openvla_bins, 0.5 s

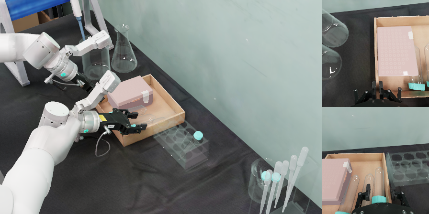R -67 39 1409, 78 0 62, 50 58 -64, 45. L -186 -41 1517, 49 40 77, 52 58 -63, 7. Camera 1035, 0 -74 -67

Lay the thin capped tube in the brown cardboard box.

139 103 84 125 119 136 166 128 128 128 128 128 128 0
